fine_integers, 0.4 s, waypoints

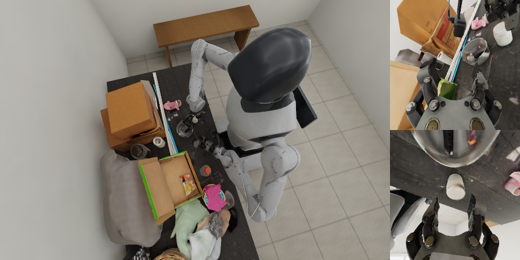R 248 -201 89, -1 0 -100, 54 -84 0, 69. L 291 -15 160, 64 -75 -17, -63 -39 -67, 78. Camera 366 225 1170, -7 -29 -96, -97 26 0
24761,-20064,8950,30125,8839,-162,6915,29120,-1467,16045,16228,-16992,19764,7771

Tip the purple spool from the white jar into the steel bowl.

25025,-19952,12492,30139,8806,40,7028,29134,-1473,16064,16230,-16985,19759,7846
